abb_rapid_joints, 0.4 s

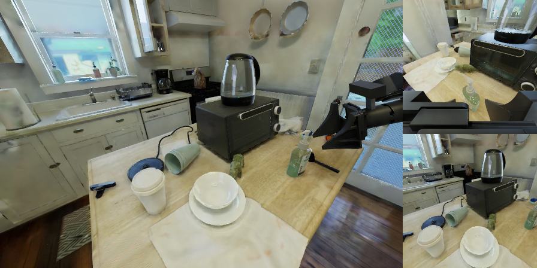R joints -29 87 57 -10 -56 -34, 384 -65 143, 77 52 -37, 55 -83 -1, 74. Camera 308 472 398, 71 -54 -46, -63 -77 -7
MoveAbsJ [-28.5,86.8,56.6,-10.0,-55.7,-34.2], vmax, fine, tool0;
g_MoveTo 74.0;

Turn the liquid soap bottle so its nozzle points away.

MoveAbsJ [-26.3,88.1,56.4,-6.3,-53.8,-31.7], vmax, fine, tool0;
